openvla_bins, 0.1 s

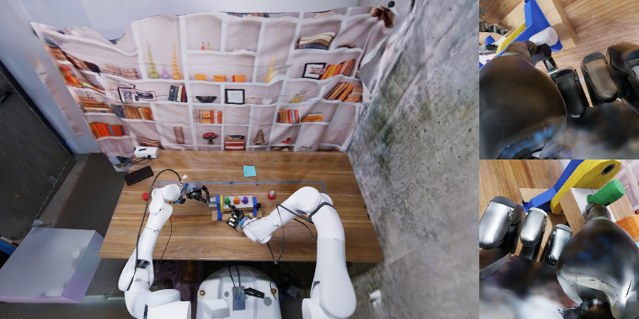R -52 264 1309, -45 -63 63, 0 -70 -71, 27, tips 43 -149 238, 44 -186 237, 36 -146 143, 59 -145 137, 72 -151 119. L -168 220 1281, 53 76 39, -9 -40 91, 14, tips -40 161 221, -41 188 220, -21 159 126, 2 160 127, 18 171 111. Camera 1289, 2 -62 -78

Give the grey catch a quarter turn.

128 128 128 128 128 128 0 128 128 128 128 128 128 128 128 128 128 128 128 128 128 128 128 128 128 115 129 127 30 128 128 128 128 128 128 128 128 128 128 128 128 128 128 128
